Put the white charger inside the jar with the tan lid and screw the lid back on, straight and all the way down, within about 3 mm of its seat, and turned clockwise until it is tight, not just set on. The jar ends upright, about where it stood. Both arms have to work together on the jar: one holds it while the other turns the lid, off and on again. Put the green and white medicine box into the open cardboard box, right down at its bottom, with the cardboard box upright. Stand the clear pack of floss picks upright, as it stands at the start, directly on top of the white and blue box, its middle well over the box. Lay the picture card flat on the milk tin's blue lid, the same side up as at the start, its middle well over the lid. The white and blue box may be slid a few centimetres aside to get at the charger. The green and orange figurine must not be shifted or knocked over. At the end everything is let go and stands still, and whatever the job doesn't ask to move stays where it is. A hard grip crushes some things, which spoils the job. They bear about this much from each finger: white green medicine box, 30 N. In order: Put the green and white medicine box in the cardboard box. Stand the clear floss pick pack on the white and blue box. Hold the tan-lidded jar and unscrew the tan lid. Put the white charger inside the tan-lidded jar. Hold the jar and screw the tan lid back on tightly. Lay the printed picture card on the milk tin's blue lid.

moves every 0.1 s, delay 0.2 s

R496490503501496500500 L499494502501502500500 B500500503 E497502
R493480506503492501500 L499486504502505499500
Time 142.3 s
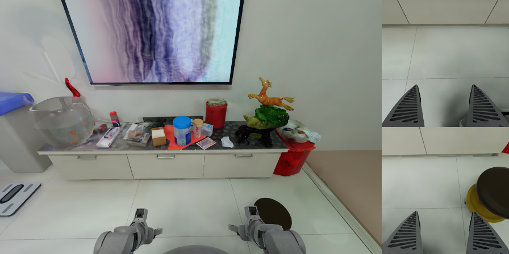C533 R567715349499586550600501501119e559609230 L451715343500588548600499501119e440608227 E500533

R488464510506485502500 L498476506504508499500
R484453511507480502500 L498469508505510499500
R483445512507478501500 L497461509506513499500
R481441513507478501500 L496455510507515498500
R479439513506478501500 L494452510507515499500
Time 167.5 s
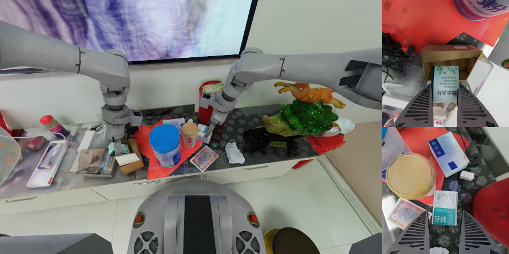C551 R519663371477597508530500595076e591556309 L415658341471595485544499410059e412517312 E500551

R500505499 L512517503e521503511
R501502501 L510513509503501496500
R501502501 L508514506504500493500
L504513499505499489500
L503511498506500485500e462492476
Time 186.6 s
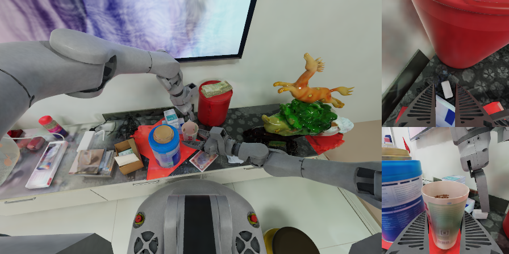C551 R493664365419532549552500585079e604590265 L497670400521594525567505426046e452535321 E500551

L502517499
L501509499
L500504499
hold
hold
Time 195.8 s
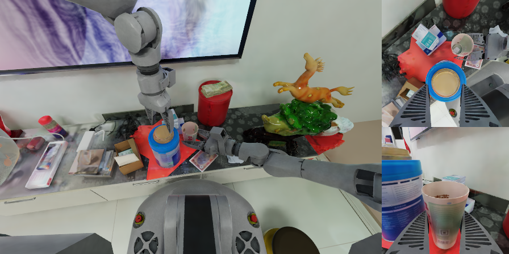C551 R493664365419531549552500586079e603591264 L469625346500600501586501450092e420491307 E500551

L501523497e504511507
L500517498
L500509498
L500503499
hold
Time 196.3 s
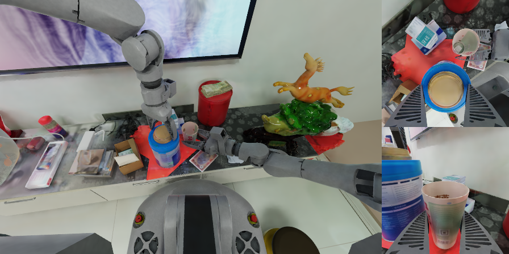C551 R493664365419531549552500586079e603591264 L470634346500600501587500450101e421496310 E500551

hold
L500501499500500500460
L500501499500500500460
L499500500500500500460
L499500499500500500460
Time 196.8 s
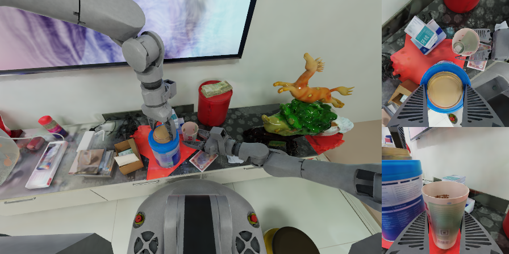C551 R493664365419531549552500586079e603591264 L470634346500600501587500451090e421496310 E500551

L502492501500500500460
L505484503
L520486512
L534491522
L546497527
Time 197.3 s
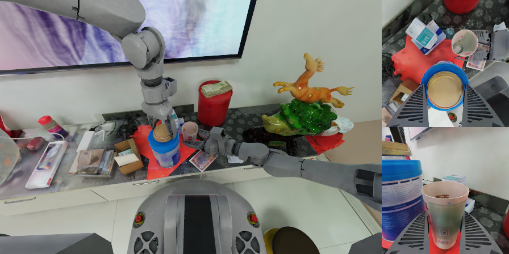C551 R493664365419531549552500586079e603591264 L474630350500600501587500451090e428496311 E500551

L552499529
L548503524
L540507519
L526519510
L515529502
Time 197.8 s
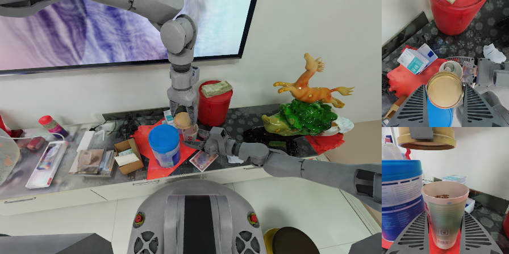C551 R493664365419531549552500586079e603591264 L494630363500600502587501451090e446501317 E500551

L506528499e503523506
L505522499e499518505
L501519499
L501516500
L502514499
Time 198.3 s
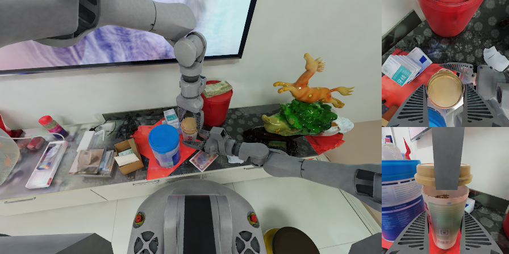C551 R493664365419531549552500586079e603591264 L497642363500600501587501450090e452510319 E500551

L502514498
L502508498
L502503498
L502500499
L501500499
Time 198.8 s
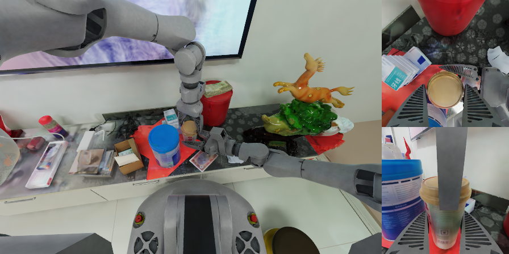C551 R493664365419532549552500586078e603591264 L497647364500600501587501451090e453513320 E500551

L501500498
L501500498
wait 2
L501500499500511499490
L501500499500522499490
L500500497499525500490
L500500497499526500490
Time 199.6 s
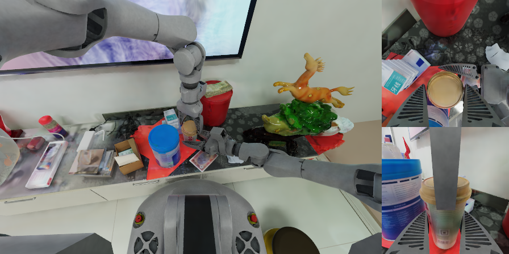C551 R494664365419532549552500585078e603591264 L498647364501600502578500437090e453513320 E500551

L500500498499526500490
L500500497500526500490e507487497
L500499498500526500490e508483496
R500497502 L502497501501527500490
R500498502 L502497501501527500490
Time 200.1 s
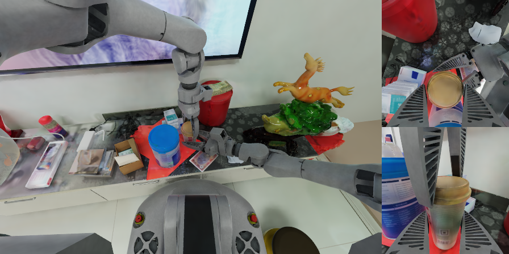C551 R493665364419532549551500586078e603591264 L498647363502600500540499408090e454511319 E500551

R500499502 L502498501501527500490
R501499502 L502498501501526500490
L502498501500526500490
L502498501500527500490
L502499501501527499490e494497500
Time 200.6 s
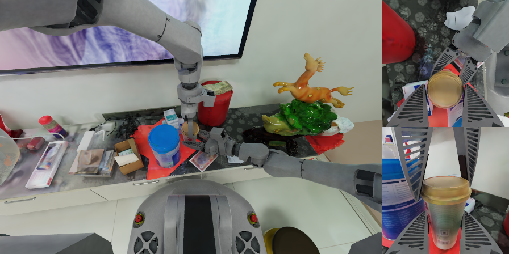C551 R493665365419532549552500586078e603591264 L498647363501600499489499401090e455505318 E500551

L502499501501522499490e492499500
L501499500500517499490
L501500500500514500490
L501499500500512500490
L501499500500511500490
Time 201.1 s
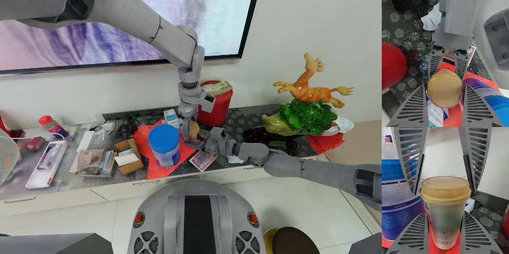C551 R493664365419531549552500586078e603591264 L498647363501600499458500409089e454504317 E500551

L501500500500511500490
L501500500500507500490
L502499500
L502499500
L502499499
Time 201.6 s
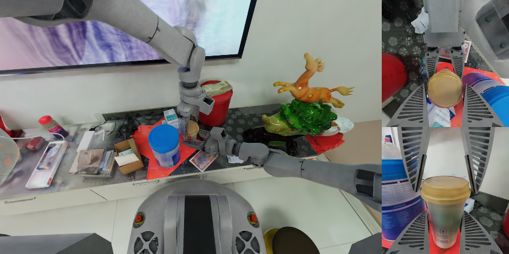C551 R494664365419531549552500585077e603591264 L498647363501600499446500416089e454503317 E500551

L502500499
L502500499
L502500499
hold
L502499500500501499514
L502499500500501499514
L501487500500500499513
L500475501
R497502498 L501465502
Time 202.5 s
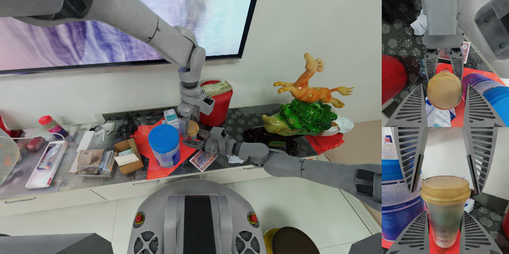C551 R494664365419531549552500585077e603591264 L498646362501600499445499416101e454501317 E500551

R495504496 L500461503
R496507497 L500466504
R499509498 L501473504
R500507497 L501485502
R500504497 L501494501
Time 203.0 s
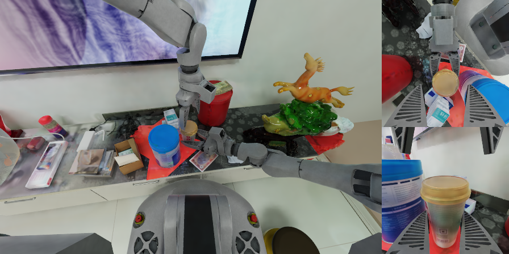C551 R492665365419531549552500586077e602592265 L498630363501600499445500416101e452493314 E500551

R500504497 L501498500
R501504497
R501504497 L501499501
R501503498 L501499501
R500502499
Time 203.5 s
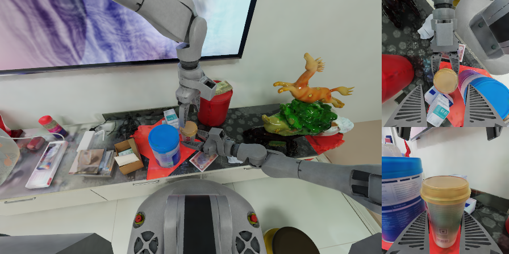C551 R492666365419531549552500586077e601592264 L498629363501600499445500416101e451492313 E500551

hold
hold
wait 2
R500500500500500500524 L490498500500496498500
R501500500500500500524 L480496500499492496500
R511496494500500500522 L458494500498484494500
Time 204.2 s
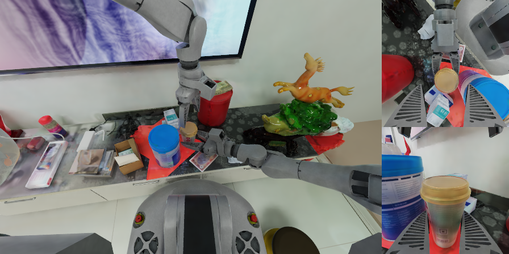C551 R492666365419531549552500586078e603591264 L498629363503600499447501415101e446491312 E500551

R521492487500500500505 L444493501498479491500
R533490480500498498500 L436491501499478490500
R539489476500497495500 L434490500499478490500e423503473
R534497474501489486500 L435489499498480490500e427508468
R527506473502482479500 L432491498498481491500
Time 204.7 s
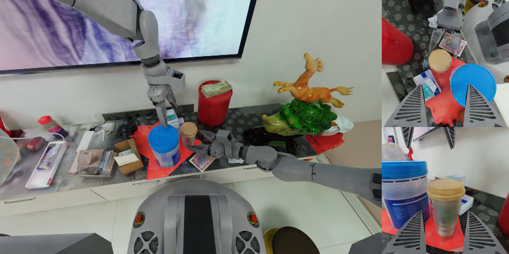C551 R502661358418533547550499587098e610585261 L471625363518598499478504403101e422489305 E500551

R520505484504480476500 L433491498499484492500
R515506488504480476500 L435490499499486493500
R510506492504480477500 L435490500500488494500
R508506494504480477500e496493522 L435491500500489495500e465519465
R505504497504480477500 L446492500500491496500e474517472
